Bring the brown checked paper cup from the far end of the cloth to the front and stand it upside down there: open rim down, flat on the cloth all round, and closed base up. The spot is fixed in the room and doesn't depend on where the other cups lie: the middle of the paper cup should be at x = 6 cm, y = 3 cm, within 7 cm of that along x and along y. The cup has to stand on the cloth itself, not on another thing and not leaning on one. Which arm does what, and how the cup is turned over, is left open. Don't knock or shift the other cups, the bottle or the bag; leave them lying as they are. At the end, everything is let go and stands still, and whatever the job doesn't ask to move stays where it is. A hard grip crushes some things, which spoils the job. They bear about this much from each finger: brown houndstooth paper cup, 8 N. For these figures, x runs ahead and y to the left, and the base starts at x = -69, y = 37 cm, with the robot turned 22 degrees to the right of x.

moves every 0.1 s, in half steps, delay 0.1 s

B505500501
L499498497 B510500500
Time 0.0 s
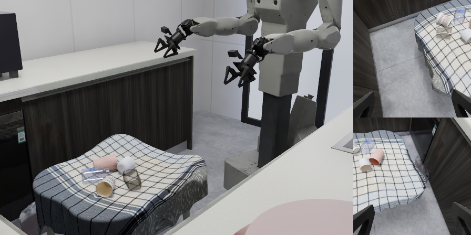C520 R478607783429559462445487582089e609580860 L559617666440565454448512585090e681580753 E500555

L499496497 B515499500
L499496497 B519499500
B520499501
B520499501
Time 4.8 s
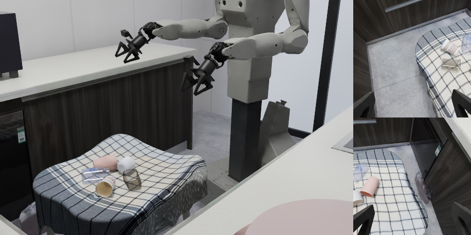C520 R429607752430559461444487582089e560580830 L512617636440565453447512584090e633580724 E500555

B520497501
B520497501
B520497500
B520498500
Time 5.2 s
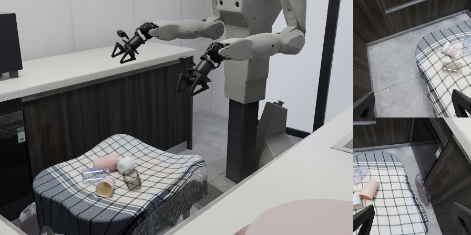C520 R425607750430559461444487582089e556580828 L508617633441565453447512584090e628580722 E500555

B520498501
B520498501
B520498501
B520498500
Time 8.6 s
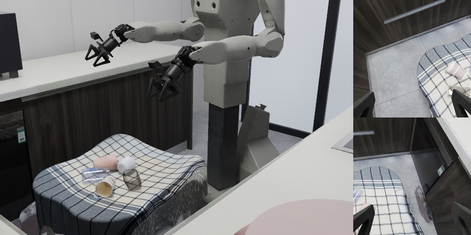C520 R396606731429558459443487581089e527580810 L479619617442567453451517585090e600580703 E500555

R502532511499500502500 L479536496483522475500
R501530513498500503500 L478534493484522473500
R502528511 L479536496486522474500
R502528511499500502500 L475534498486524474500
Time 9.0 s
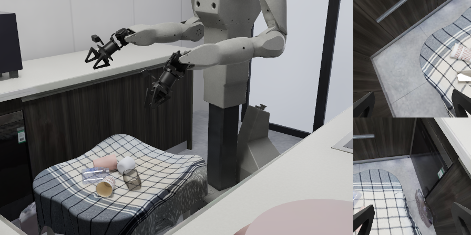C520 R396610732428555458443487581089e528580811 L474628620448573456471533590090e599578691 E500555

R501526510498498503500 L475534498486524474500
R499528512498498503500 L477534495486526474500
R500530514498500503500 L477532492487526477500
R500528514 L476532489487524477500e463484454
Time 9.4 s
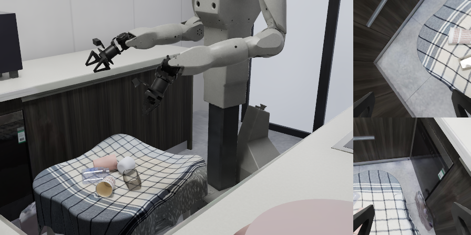C520 R396614733426552456443487581089e529580812 L468636623453578459495544590090e595575680 E500555

R502528511499500502500 L475532491487524477500e459484461
R502526508498500503500 L472532498489526476500
R501528510498500503500 L469534503491528477500
R502530511498500503500 L470530495490528479500
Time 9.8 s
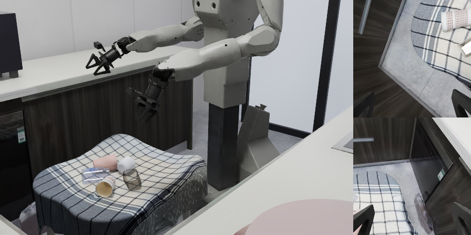C520 R396618734425549455443487581089e530580813 L464645626460583462521549585090e588572671 E500555

R501528513 L472530491490526479500
R499528512498500503500 L472528488490526479500
R499526512 L468528493491528477500
R499528512498498503500 L467528500493530478500e436484491
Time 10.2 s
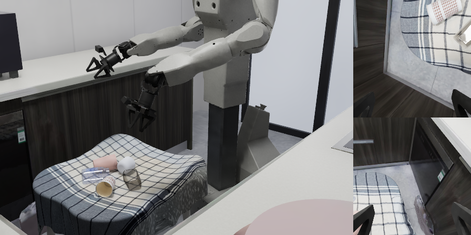C520 R395623735424546454443486581089e530580813 L459653627466587464546548575090e578568665 E500555

R499526512 L463528497493528481500e432484501
R501528513499500502500 L462532511496528481500
R501526513496500502500 L465534513497530479500
R502526511496500502500 L462530506496532481500
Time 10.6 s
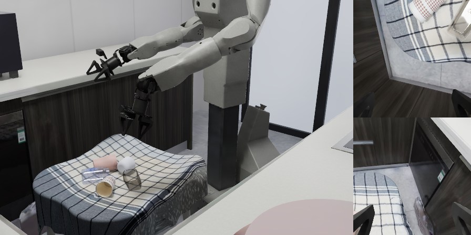C520 R395627737423543453443486581089e530580814 L455662628473591468568542561090e565564664 E500555

R502528511498500503500 L463530505496530481500
R501528510 L463530505496530481500
R501528510498500503500 L461530512498532482500
R499524509 L461530515499532483500
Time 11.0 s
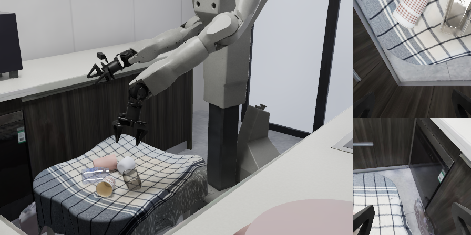C520 R395631738422540452443487581089e530580814 L450670629480594471585532542090e549560668 E500555

R499526509498498503500 L461530515499532483500
R499524509 L463526516498532484500
R499516509 L468520515500524486500e398482571
R497518508498500503500 L469524518500528486500e432512544
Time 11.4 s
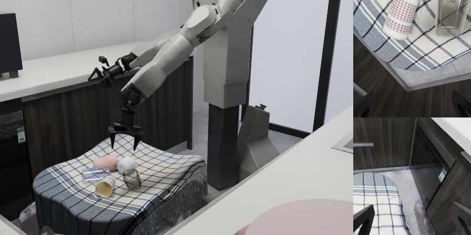C520 R395635740422538451443486581089e530581815 L446676631485595474594521525090e531555679 E500555

R499514504 L472520513501518491500
R503526507 L476528511500520493500
R501520506 L493530496499512490500
R499522509498500503500 L492536502499520490500
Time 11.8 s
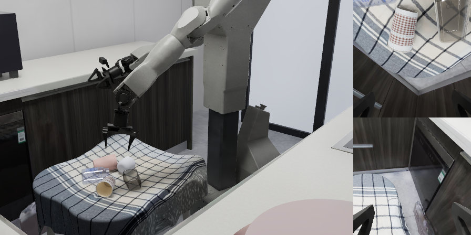C520 R395637740421536451443486581089e531589816 L440678634488596477598515511090e523557684 E500555

R498518506 L487528501501514491500
R500524507498500503500 L481528504501520491500
R502518504 L478522500502514494500
R501522506497498501500 L482528502500520493500
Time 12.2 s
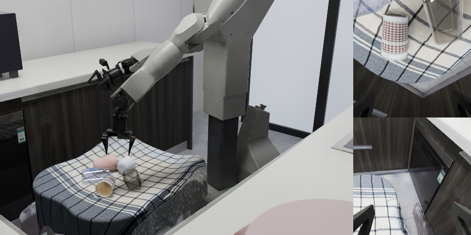C520 R395639741420534450444486581089e532597818 L439684635492597479600508499090e521564683 E500555

R501516506 L486526503501514491500
R498512506 L482534510502514494500
R499510504 L481528504501508496500
R500510500 L478534507501512496500
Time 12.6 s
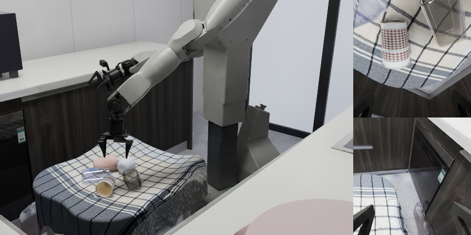C520 R395640742420533449443487581089e533605820 L437688635495598480599503490090e519570683 E500555

R502510501 L481526507501508496500
R501510503 L478534507
R502506501 L476540508
L476542508
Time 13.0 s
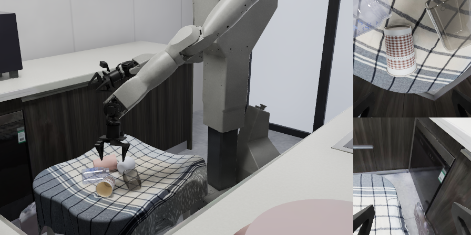C520 R395641742420533449443487581089e533613821 L433692637496598480599501486090e517577684 E500555

L485532505
L486526503
R502496501 L484522502
R502490501 L485520505
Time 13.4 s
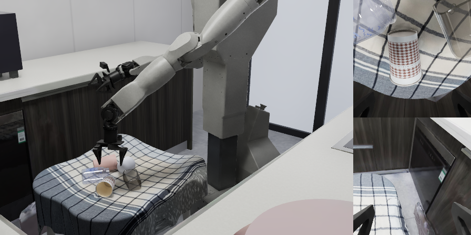C520 R395642742421533449443487581089e533621822 L430697638497598480599500485090e515583684 E500555

R500492500 L488520507
R500494500 L489520505
R500494500 L489518505
R500494500 L489516502
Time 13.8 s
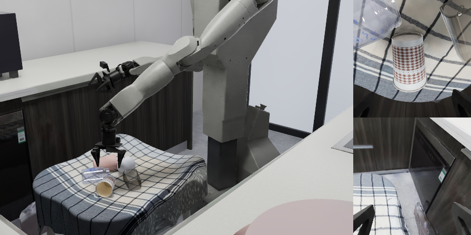C520 R395642742421533449443487581089e533626822 L428700638497598480599500485090e514587685 E500555

L492512504
L495508504
L496504502
R500494500
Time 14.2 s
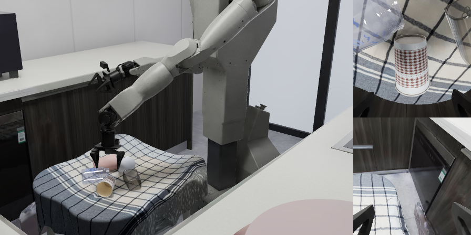C520 R395642742421533449443487581089e533629822 L428702639497598480599500485090e514590685 E500555

hold
hold
hold
hold
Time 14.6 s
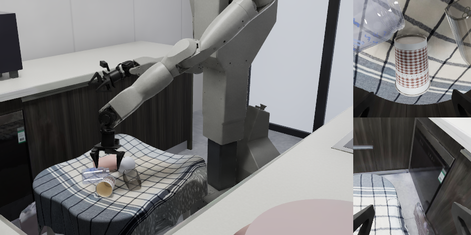C520 R395641742420533449443487581089e533630823 L427702639497598480599500485090e514590685 E500555

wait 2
L499526502500498500487
L498548503500496500487
R500506500 L502566504499496502494
R500512500 L503554502501496498500
R501508498 L503554502
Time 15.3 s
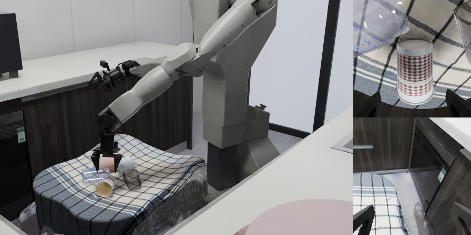C520 R395642742421534449443487581089e532635823 L426707639496598480599502487076e513595685 E500555

L502550501499496497500
R498490499 L503538499
R497492501 L500532500
R502494501 L498528499
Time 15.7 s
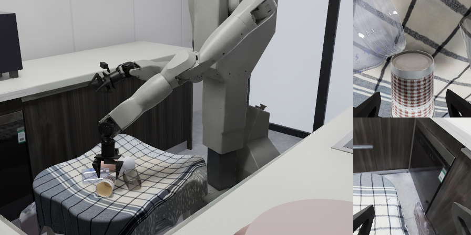C520 R395643742421533449443487581089e531643823 L427715640498598480599500489076e513603685 E500555

R500490500 L499530497
R500494500 L501528498
L501524498
L501522498
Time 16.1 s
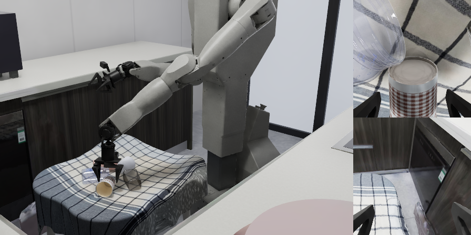C520 R395642742421533449443487581089e530647823 L427719639498598480599500489076e513607685 E500555

R500496500 L501516498
L500516500
L501518498
L503514499
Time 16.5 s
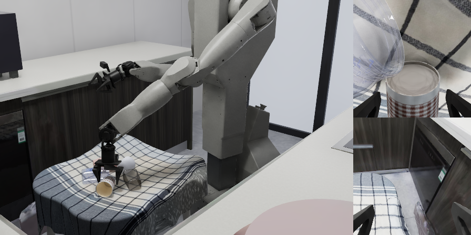C520 R395642742421534449443487581089e530649823 L427721639498598480599500489076e513609685 E500555

L500510500
L500504500e504506493
hold
hold
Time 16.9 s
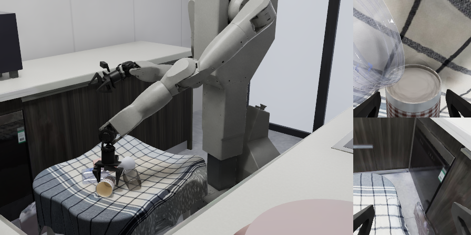C520 R395642742421533449443487581089e529651823 L426722640498598480599500489076e513611685 E500555

L505506496
L508506496e498500503
L504506501e496500507
hold
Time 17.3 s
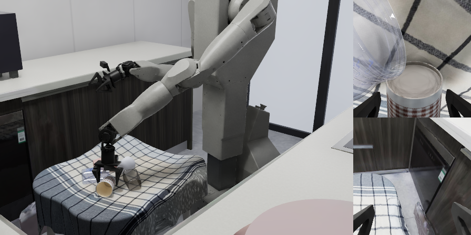C520 R395642742421533449443487581089e529651823 L427722638498598479600500490076e514611684 E500555

L491498511
L493498507
hold
hold
